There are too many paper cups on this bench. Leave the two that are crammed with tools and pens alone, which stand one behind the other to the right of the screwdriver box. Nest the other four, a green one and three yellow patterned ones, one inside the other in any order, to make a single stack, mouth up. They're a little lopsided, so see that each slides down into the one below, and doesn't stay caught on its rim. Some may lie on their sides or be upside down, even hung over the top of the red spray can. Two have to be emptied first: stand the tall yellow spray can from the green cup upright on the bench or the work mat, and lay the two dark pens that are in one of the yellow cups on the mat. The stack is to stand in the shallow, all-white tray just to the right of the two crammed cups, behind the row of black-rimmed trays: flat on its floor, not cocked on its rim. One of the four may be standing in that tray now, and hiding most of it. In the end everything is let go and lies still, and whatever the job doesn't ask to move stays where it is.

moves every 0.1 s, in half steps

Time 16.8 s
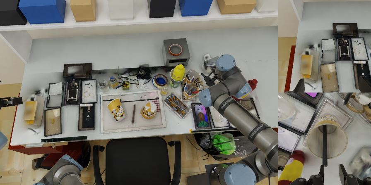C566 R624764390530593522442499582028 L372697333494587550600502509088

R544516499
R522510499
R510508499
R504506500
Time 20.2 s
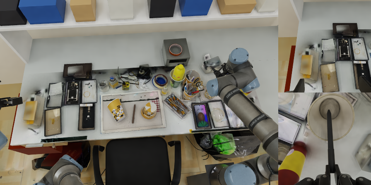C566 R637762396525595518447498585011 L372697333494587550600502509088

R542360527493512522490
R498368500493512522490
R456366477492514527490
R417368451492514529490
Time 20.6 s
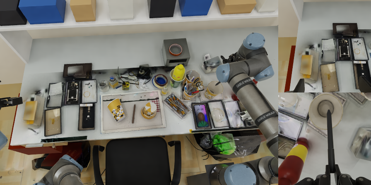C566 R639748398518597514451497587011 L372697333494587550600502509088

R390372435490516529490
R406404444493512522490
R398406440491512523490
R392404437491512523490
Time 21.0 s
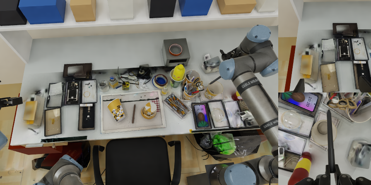C566 R626733390507599509457495590011 L372697333494587550600502509088

R413424449493508518490
R438442462497506514490
R462464476498504508490
R481480487
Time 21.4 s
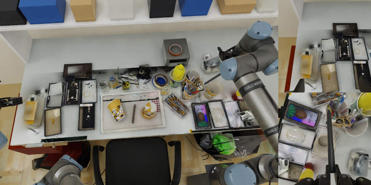C566 R617726386501600506460494592011 L372697333494587550600502509088

R490488493
R496492496
R498494498
hold
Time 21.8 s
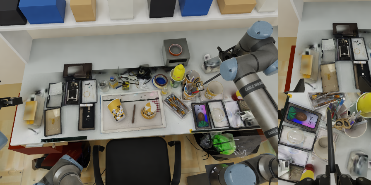C566 R616725385500600506461494592011 L372697333494587550600502509088

hold
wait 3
R494506502
R472520506502502504490
R438540508503506510490
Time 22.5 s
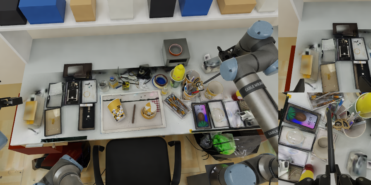C566 R615725385500600507461493592011 L372697333494587550600502509088

R396568506503510516490
R356592501503514524490
R319614489504518530490
R290630471502520536490
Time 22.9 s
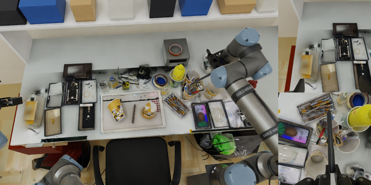C566 R599735386491599510467488594011 L372697333494587550600502509088

R270640448498520540490
R321610451498516532490
R317612429494516534490
R318612407490516537490
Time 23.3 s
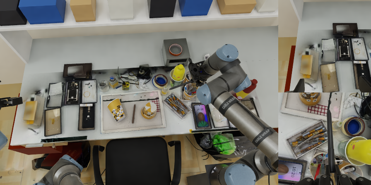C566 R575749380477597511476484596011 L372697333494587550600502509088

R308618380484516539490
R349594397486514531490
R356592377482512531490
R369586364480512531490
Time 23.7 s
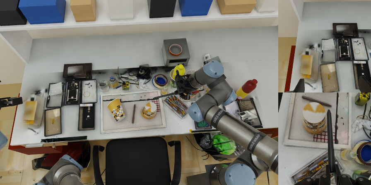C566 R555761367464593507485486598011 L372697333494587550600502509088

R374584347476510532490
R388578341474510532490
R408566347476508528490
R432552368477506521490
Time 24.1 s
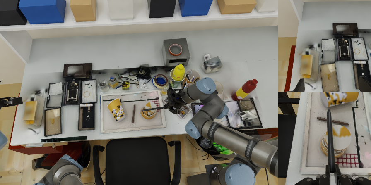C566 R541770349452588500490494599011 L372697333494587550600502509088

R454538399483504515490
R472526432489502509490
R485516459492500506490
R493510478
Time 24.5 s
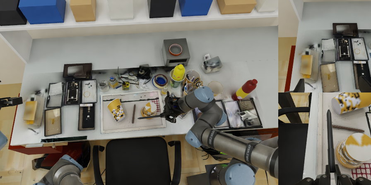C566 R536773340447585496491499600011 L372697333494587550600502509088

R497506488
R500506494
R502504496
R502504498
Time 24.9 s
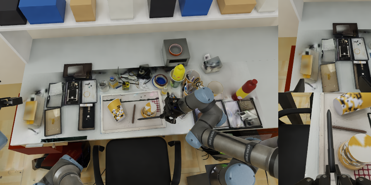C566 R536774339447584495491500600011 L372697333494587550600502509088

hold
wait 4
R500512502
R500524500
R500534500
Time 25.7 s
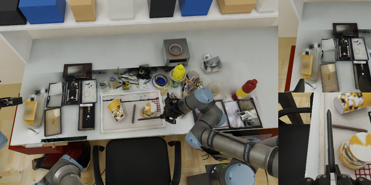C566 R536775339447584495491500600011 L372697333494587550600502509088

R500542500
R500538500
R500540500
R500542500
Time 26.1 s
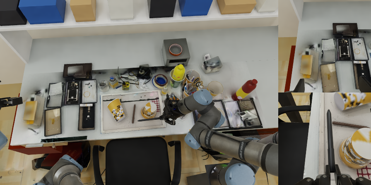C566 R536780339447584495491500600011 L372697333494587550600502509088

R500544500500502498490
R500548500
R498548500
R498550500
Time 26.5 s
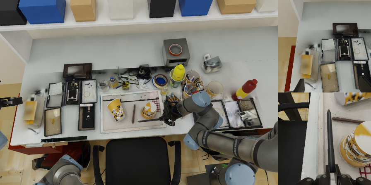C566 R536785339447585495492500600011 L372697333494587550600502509088

R498546500
R498546500
R500546500
R500548500
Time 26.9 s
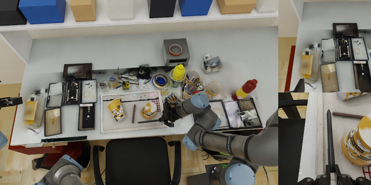C566 R536791339447585495492500600011 L372697333494587550600502509088

R500550498
R500550498
R500550500
R500546500
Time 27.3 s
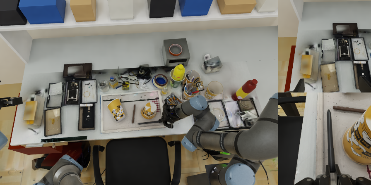C566 R536797339447585495492500600011 L372697333494587550600502509088

R498536500500500500517
R498524500500500500517
R500514500500500500517
R500506500500500500517
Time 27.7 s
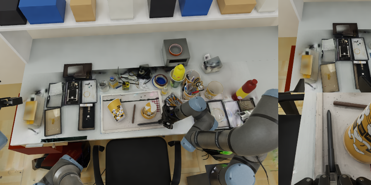C566 R536801339447585495492500600020 L372697333494587550600502509088

R500504498500500500516
hold
R502468500
R504436500
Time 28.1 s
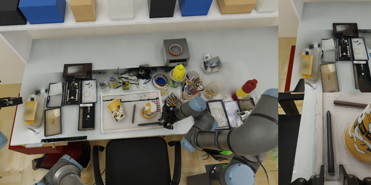C566 R536801339448585495492501600028 L372697333494587550600502509088

R516390501500500500508
R528352504502500500508
R546330505502500500508
R542362503502500500508
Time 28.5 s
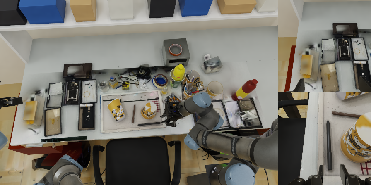C566 R538788339448585495492500600031 L372697333494587550600502509088

R554358505
R562354504
R574340505
R560370504
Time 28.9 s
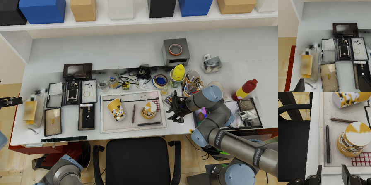C566 R545771340448585496492500600036 L372697333494587550600502509088

R566364504
R570356504
R556384503
R540414502
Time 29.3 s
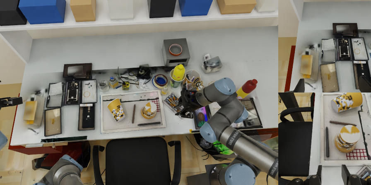C566 R554754340448585496492500600036 L372697333494587550600502509088

R524448501
R512472499
R506484500
R502490500
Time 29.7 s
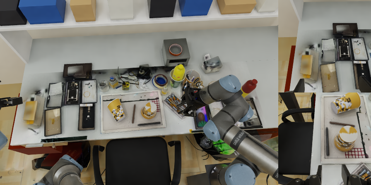C566 R556749340448585496492500600036 L372697333494587550600502509088

R502494500
hold
hold
hold
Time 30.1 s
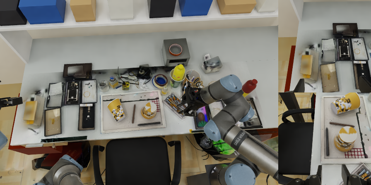C566 R556748340448585496492500600036 L372697333494587550600502509088

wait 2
L504502508500504500500
L516508529500518498500
L536518562498538498500
L566534602498562496500
L603552640498586494500
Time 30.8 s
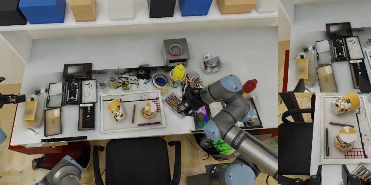C566 R556749341448585496492500600036 L376700340502587549600501496088

L651576671498610492500
L704602690499628490500
L674586652500604492500
L720608649502614492500
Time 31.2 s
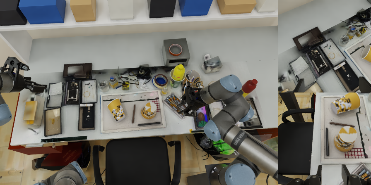C566 R556749340448585496492500600036 L395710360526587542587497451088

L669582604502582494500
L725612606503598490500
L675588575504574492500
L741624573503594488500
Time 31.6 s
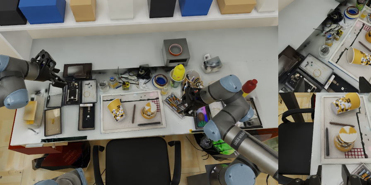C566 R556749340448585496492500600036 L419721373543585529563495422088

L689598550503572490500
L757634540503592486500
L700606524503570490500
L761640506505588486500
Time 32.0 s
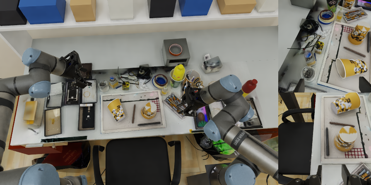C566 R556749340448585496492500600036 L445735379555583513532494406088

L702610498503566488500
L755642472503582484500
L695610472503562488500
L733638444503572484500
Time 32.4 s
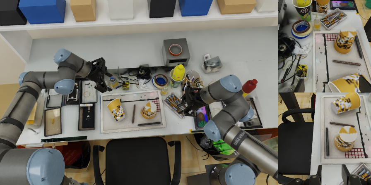C566 R556749340448585496492500600036 L472750377561579496502494400088

L675606451503554488500
L702626427503562484500
L707632411501564484500
L664606426501550486500
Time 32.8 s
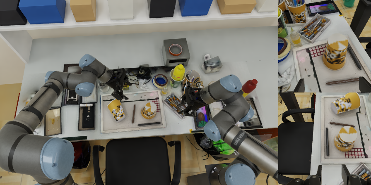C566 R556749340448585496492500600036 L496765369563576481476496403088

L652600423501548488500
L612578437501536490500
L577554453500524494500
L548534471500516496500
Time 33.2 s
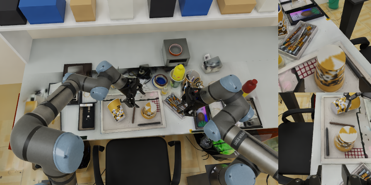C566 R556749340448585496492500600036 L511775361562573471461497408088

L527518484500508498500
L514508493
L508504498
L504502500
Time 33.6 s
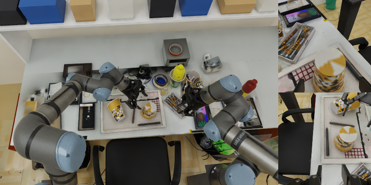C566 R556749340448585496492500600036 L513777360562573469458497409088

hold
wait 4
L506508496
L513518491
L521526487
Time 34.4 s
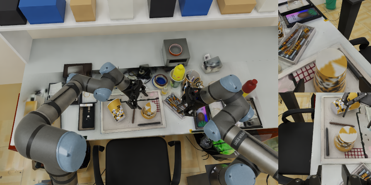C566 R556749340448585496492500600036 L514777360562573470458498409088

L525532482
L521530485
L523530485
L523532485
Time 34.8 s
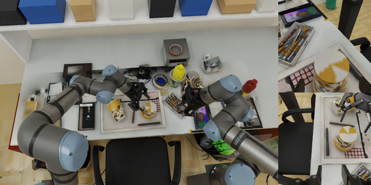C566 R556749340448585496492500600036 L517780358562573470458498409088

L527534484
L527536482
L529538482500500498500
L529538480
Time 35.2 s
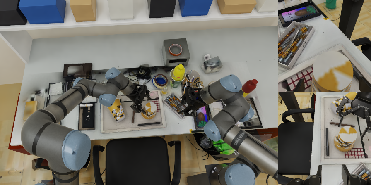C566 R556749340448585496492500600036 L521785356562573470458498409088

L527534482
L519526487500500500460
L513518489500500500460
L508512494500500500460
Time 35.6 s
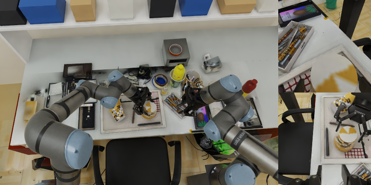C566 R556749340448585496492500600036 L523788355562572470458499409088

L504508496
L502504496500500500460
L500504498500500500460
L500502496500500500460
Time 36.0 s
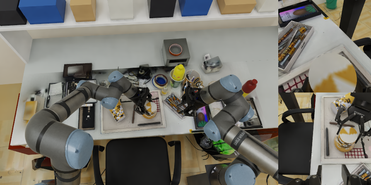C566 R556749340448585496492500600036 L524788355562572470458499409071

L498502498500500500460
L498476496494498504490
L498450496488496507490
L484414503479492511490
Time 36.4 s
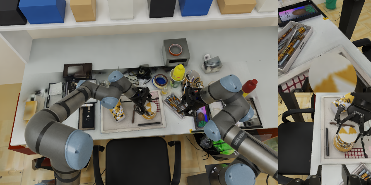C566 R556749340448585496492500600036 L523787354562572469459496409071

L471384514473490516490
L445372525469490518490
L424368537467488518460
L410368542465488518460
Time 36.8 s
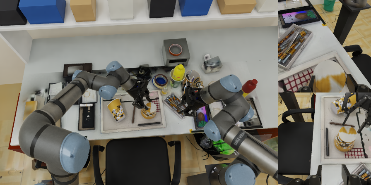C566 R556749340448585496492500600036 L518773357558572462463482409052

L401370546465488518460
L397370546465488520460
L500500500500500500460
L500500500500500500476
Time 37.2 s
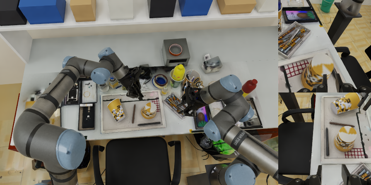C566 R556749340448585496492500600036 L509761361555571456468469410015

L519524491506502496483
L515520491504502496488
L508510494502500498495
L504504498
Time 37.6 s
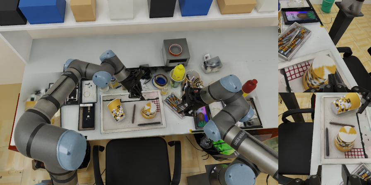C566 R556749340448585496492500600036 L511764360556571457467472410001

hold
hold
hold
hold
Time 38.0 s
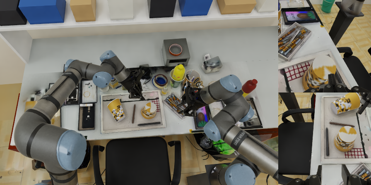C566 R556749340448585496492500600036 L511764360556571458468472410000

L502506498506506500540
L506514498510512499540
L510522497516520499540
L512528497520524499540
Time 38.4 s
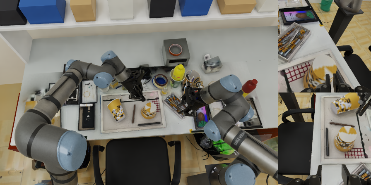C566 R556749340448585496492500600036 L512765360555572458465474410009

L512530497520524501540
L512530499520524501540
L512528499518522501540
L510526499518522499540
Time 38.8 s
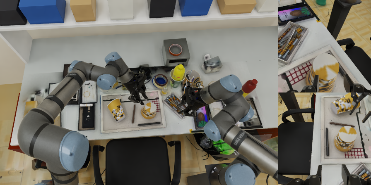C566 R556749340448585496492500600036 L513769359551576459455482412050

L510524499516520499540
L510522501516518499531
L508520502514516499516
L508520502512516499507
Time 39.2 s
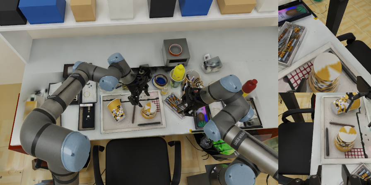C566 R556749340448585496492500600036 L515771359548578460449488415082

L506518500510514499505
L506518500510512499500
L506514500510512499500
L504512502508510500500
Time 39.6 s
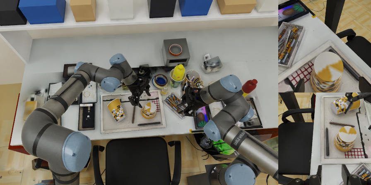C566 R556749340448585496492500600036 L515773359546580461444492418087

L504512500506508500500
L504512500506508502500
L504512500506508502500
L504512500506508502500
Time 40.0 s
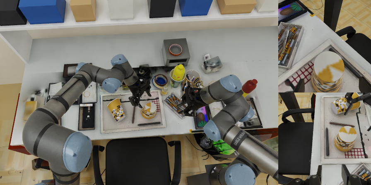C566 R556749340448585496492500600036 L516774359545581461441494419087

L502510500506506500500
L502510500506506500500
L502510500506506500500
L502510500504506500500
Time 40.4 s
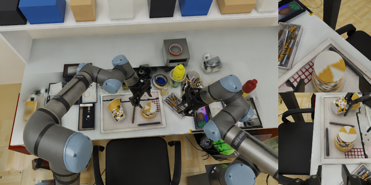C566 R556749340448585496492500600036 L516775359544582462439496421087

L504510500504506500500
L504510500504506500500
L504510500506508500500
L502510500506508500500
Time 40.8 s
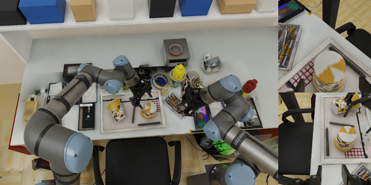C566 R556749340448585496492500600036 L517776359543582463437498422087

L502508500504506500500
L500506500
L500506500
L500504500
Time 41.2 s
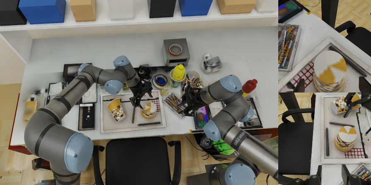C566 R556749340448585496492500600036 L517776359543583463436499423087

hold
hold
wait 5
L504510496
L509520491
